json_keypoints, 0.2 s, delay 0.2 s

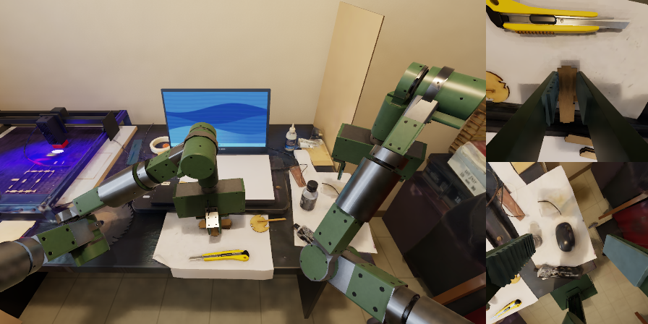R 545 -290 156, 23 -14 -96, -51 -86 0, 86. L 490 73 40, -1 0 -100, -12 99 0, 20. Base. Head 0 40. Camera 137 -1 558, 77 0 -64, -1 -100 0
{"right": {"points": [517.1, -273.9, 271.5, 572.0, -244.8, 156.0, 518.2, -336.2, 156.0]}, "left": {"points": [490.6, 72.6, 160.3, 487.5, 93.2, 40.4, 492.3, 53.0, 40.2]}, "base": [0.0, 0.0, 0.000], "head": [0.000, 0.697]}

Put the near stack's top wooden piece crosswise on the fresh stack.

{"right": {"points": [517.1, -274.1, 271.5, 572.1, -244.8, 156.0, 518.2, -336.1, 155.9]}, "left": {"points": [490.0, 72.7, 150.9, 487.3, 90.3, 31.0, 491.3, 55.9, 30.8]}, "base": [-0.3, -0.1, -0.001]}
